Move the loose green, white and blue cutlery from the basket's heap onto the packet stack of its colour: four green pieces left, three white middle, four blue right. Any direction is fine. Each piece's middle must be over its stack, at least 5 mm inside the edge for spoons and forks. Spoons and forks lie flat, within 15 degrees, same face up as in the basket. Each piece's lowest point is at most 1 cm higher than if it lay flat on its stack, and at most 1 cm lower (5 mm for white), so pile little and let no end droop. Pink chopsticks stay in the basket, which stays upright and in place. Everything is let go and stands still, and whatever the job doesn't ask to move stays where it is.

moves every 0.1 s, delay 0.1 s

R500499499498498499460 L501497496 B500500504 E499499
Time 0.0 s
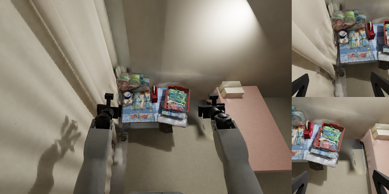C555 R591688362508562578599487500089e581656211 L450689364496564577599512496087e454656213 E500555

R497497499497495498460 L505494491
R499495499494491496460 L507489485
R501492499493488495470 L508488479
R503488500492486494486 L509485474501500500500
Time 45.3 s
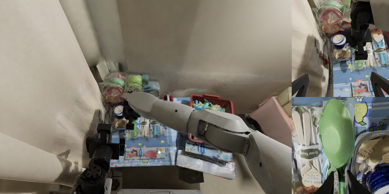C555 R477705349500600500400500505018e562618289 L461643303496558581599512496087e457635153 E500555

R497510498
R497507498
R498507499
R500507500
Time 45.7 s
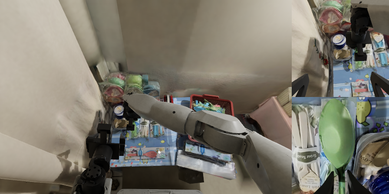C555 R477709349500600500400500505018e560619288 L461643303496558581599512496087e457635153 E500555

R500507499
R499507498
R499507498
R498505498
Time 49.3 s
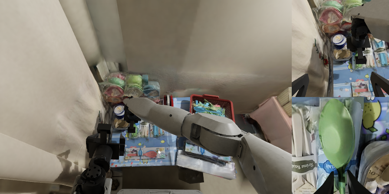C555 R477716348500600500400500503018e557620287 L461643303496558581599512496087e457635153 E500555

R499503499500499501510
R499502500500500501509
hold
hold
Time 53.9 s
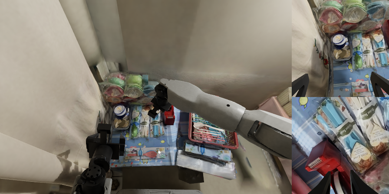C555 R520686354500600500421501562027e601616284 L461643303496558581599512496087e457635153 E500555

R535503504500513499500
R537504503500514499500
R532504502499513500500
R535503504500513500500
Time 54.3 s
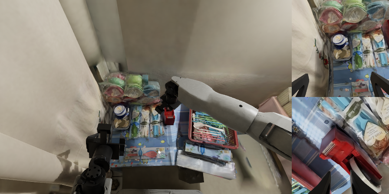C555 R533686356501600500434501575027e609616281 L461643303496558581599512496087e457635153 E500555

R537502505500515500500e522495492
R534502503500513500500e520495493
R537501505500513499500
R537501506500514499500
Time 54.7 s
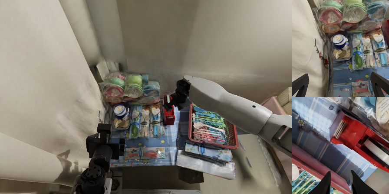C555 R545686357500600499449501586027e616614277 L461643303496558581599512496087e457635153 E500555

R532502505500513500500
R534504503500514500500
R537504503499515500500
R535504503499513499500
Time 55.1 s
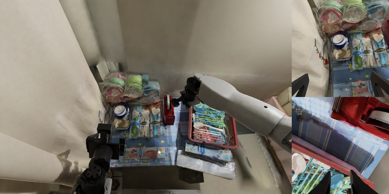C555 R557685359499600500466500594027e622613274 L461643303496558581599512496087e457635153 E500555

R536503504500513499500
R537502505500515500500
R534503503499513500500
R537504503499514499500
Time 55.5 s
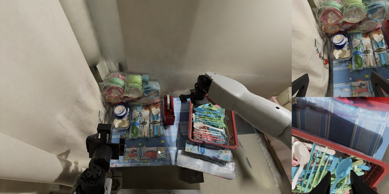C555 R570685361499600500484500599027e627613271 L461643303496558581599512496087e457635153 E500555

R537503504500515499500
R533503504500513500500
R536507504500513500500
R537511504499515499500
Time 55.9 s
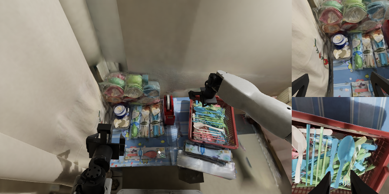C555 R583686363499600500502500600027e630612268 L461643303496558581599512496087e457635153 E500555

R534513502499513499500
R524522501499509500500
R514528500499506500500
R510528499499504500500
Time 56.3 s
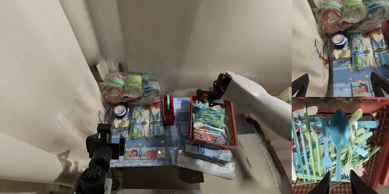C555 R595691365500600500518500598027e632612265 L461643303496558581599512496087e457635153 E500555

R500519498
R496516499
R498515500
R498515500
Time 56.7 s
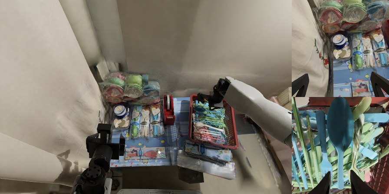C555 R597699364500600499521501598027e629615265 L461643303496558581599512496087e457635153 E500555

R498512500
R499508500
R498508499
R499509500
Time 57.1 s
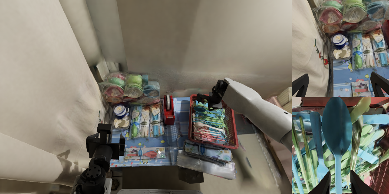C555 R597701364500600500521500598027e628616265 L461643303496558581599512496087e457635153 E500555

R499509500
R498508500
R498507499
R498505500
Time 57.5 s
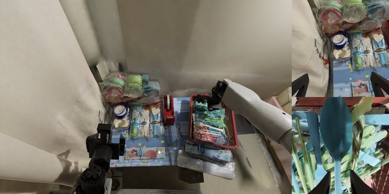C555 R597704365500600500521500598027e627617265 L461643303496558581599512496087e457635153 E500555

R498504500
R498503500
R499502500
R499502500
R499502500
R499502500
R499502500
R500502500
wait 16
R498504498
R497507497
R497508497
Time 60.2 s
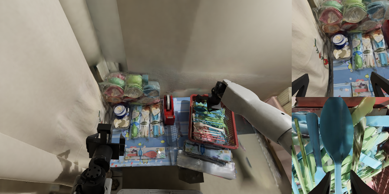C555 R597705364500600500521500598027e626617265 L461643303496558581599512496087e457635153 E500555

R497508497
R499508498
R499508499
R499508499
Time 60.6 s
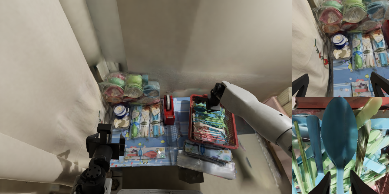C555 R596707364500600500521500598027e625618265 L461643303496558581599512496087e457635153 E500555

R499506499
R499505499
R499504500500500500491
R499503500500500500491
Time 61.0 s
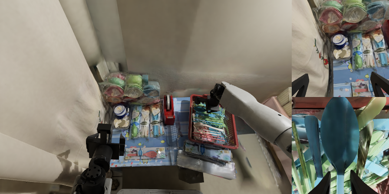C555 R596708364500600500521500598025e625619265 L461643303496558581599512496087e457635153 E500555

R499503499500500500477
R499503499500500500480
R499503499500500500481
R499503500500500500481
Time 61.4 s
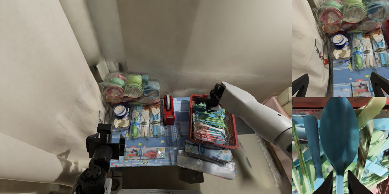C555 R596708364500600500521500598019e625618265 L461643303496558581599512496087e457635153 E500555

R499503500500500500481
R499503499
R499502499
R500502499
R500503499
R500503499
R500502499
R500502499
R500502499
R500502500
R500502500
R500502499
hold
R500502500
R500503500
R500502499
R500502500
R500502500
R500502500
hold
R500502500
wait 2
R500494500
R500485500501500499490
R501472501
R502460503
R496454504502494500490
R487451505502488500490
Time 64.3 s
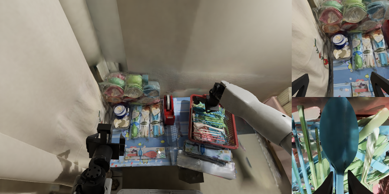C555 R592701360500600498519502598019e628617264 L461643303496558581599512496087e457635153 E500555

R476461506502483500490
R471474504502481500490
R467487501502480500490
R466493499501480500490
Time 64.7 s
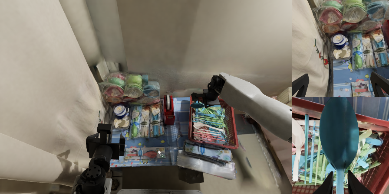C555 R584688361500600500496500600019e631612267 L461643303496558581599512496087e457635153 E500555

R466496499501480500490
R465494501501480501490
R465492503501481501490
R466491504502481500490
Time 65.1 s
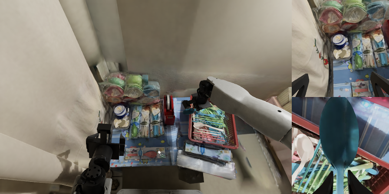C555 R571690357500600498468502595019e628613269 L461643303496558581599512496087e457635153 E500555

R466491503502481500490
R466493501501480501490
R466494501501480501490
R466493502502481500490
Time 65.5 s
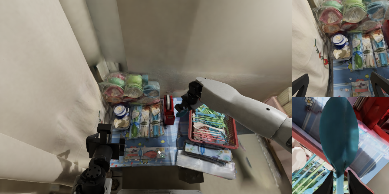C555 R557690356500600499444501583019e623613273 L461643303496558581599512496087e457635153 E500555

R465492502502481500490
R465492502501480501490
R465493502501480501490
R466494502502481500490
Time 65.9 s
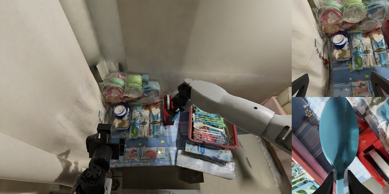C555 R544689354499600499423500564019e617613278 L461643303496558581599512496087e457635153 E500555

R466494502502481500490
R466494502501481500490
R466495503501481500490
R466496503502481500490
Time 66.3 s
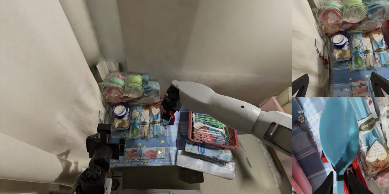C555 R530689352500600498409501541019e610614282 L461643303496558581599512496087e457635153 E500555

R466501503502480501490
R466506502501480501490
R472515503501484500490
R475522503502487500490
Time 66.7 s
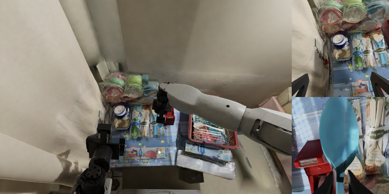C555 R517693351500600499401500514019e601614286 L461643303496558581599512496087e457635153 E500555

R480523503501490500490e477510501
R488527503501494500490
R493528504501497501490
R499528502
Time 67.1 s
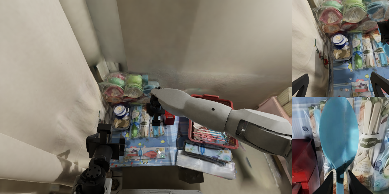C555 R510702352499600501400499501019e593617287 L461643303496558581599512496087e457635153 E500555

R501519503
R501513505
R499511506
R500510505
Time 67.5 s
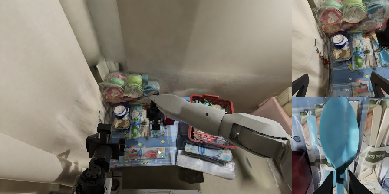C555 R510712350499600499400499501019e589620285 L461643303496558581599512496087e457635153 E500555

R501508505
R501506506e497497505
R502503506e498496506
R501502507
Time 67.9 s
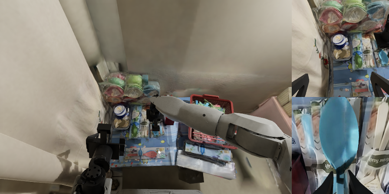C555 R510716350500600499400500500019e587620286 L461643303496558581599512496087e457635153 E500555

R500502509
R501504507
R501503506
R502501506501500499514
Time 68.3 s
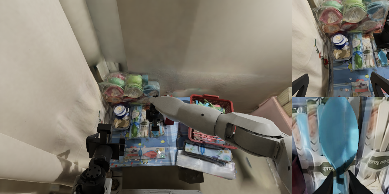C555 R509717351499600500400499500019e586620286 L461643303496558581599512496087e457635153 E500555

R503500506501500499507
R503500505501500500505
R503499505
R502499505
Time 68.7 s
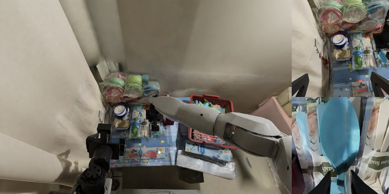C555 R509717351499600500400499500026e585620286 L461643303496558581599512496087e457635153 E500555

R501499504
R501499503
R501500502
hold
R501502501
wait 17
R500493500500500499500
R500485500
R501472500
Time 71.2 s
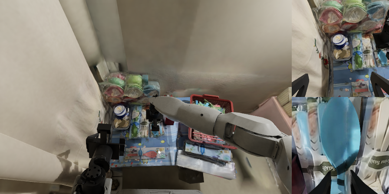C555 R509716351500600500400500499026e586619287 L461643303496558581599512496087e457635153 E500555

R499461502
R504451505500503500500
R511446506500506500500
R523455508501513500500
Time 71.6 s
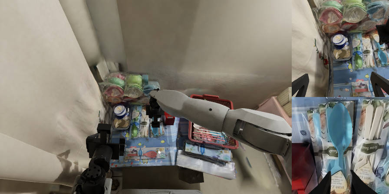C555 R510701351500600499400500502026e593616288 L461643303496558581599512496087e457635153 E500555

R533467509501518500500
R537483507500520499500
R539493506500520499500
R536501503499519499500
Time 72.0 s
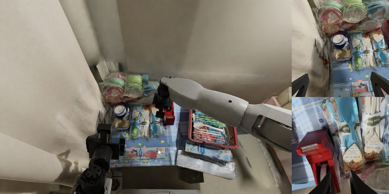C555 R522686357499600501404499527026e604611287 L461643303496558581599512496087e457635153 E500555

R534503501499519500500
R534504503499519499493
R535503504499520500493
R535503505499520500500
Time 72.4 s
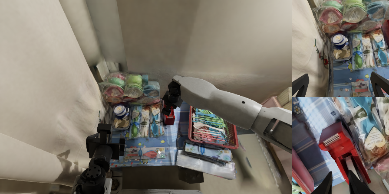C555 R535686358500600501415499552020e611611283 L461643303496558581599512496087e457635153 E500555

R536504505499520500500
R536504504499520499500
R535504504499520499500
R534504504499520499500
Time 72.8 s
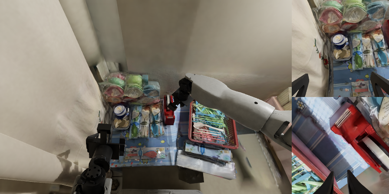C555 R548686361499600501432499574018e618611279 L461643303496558581599512496087e457635153 E500555

R535504505499520500500
R536504504499520500500
R536504504499520500500
R536504505499520499500
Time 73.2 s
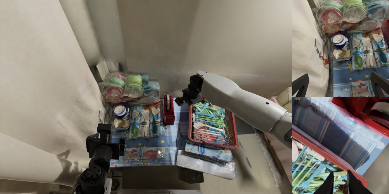C555 R562686364500600501456499590018e622611276 L461643303496558581599512496087e457635153 E500555

R535504505499520500500
R534504505499520500500
R534504505499520500500
R535505505499520500500
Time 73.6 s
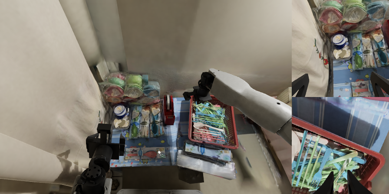C555 R575686366500600500483500598018e626611273 L461643303496558581599512496087e457635153 E500555

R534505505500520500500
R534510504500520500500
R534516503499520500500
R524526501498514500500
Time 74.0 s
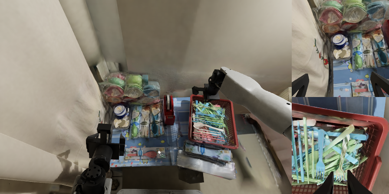C555 R589687370499600501511499599018e629611270 L461643303496558581599512496087e457635153 E500555

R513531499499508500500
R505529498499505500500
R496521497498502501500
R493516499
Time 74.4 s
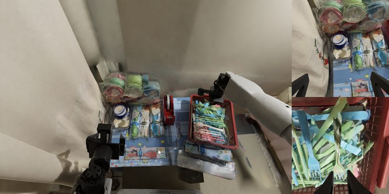C555 R598696370501600500524500597018e627613269 L461643303496558581599512496087e457635153 E500555

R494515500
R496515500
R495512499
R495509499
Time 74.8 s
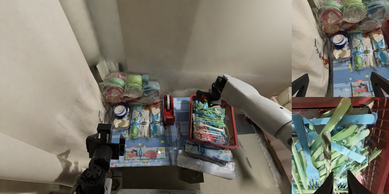C555 R598701370501600500524500597018e624615270 L461643303496558581599512496087e457635153 E500555

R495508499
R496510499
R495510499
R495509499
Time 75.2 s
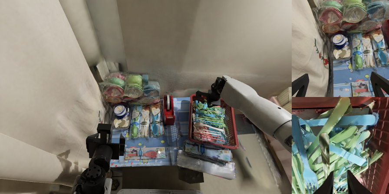C555 R598703370501600500524500597018e623616270 L461643303496558581599512496087e457635153 E500555

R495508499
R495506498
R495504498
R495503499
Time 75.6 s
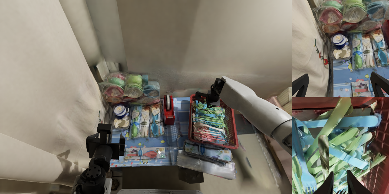C555 R597705370501600500524500597018e622617270 L461643303496558581599512496087e457635153 E500555

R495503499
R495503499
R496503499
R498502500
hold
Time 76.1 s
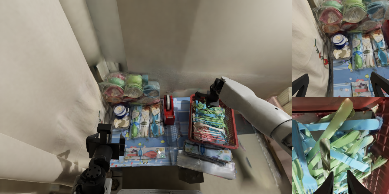C555 R596705370500600500524500597018e622617270 L461643303496558581599512496087e457635153 E500555

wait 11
R500502500
hold
hold
hold
hold
hold
R502496496
R505489493501500500500
R510484487
R521482480
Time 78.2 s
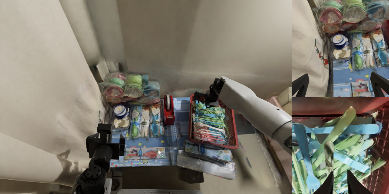C555 R595702369499600501522499598018e624616269 L461643303496558581599512496087e457635153 E500555

R520496484
R513509491
R504514496
R498513496
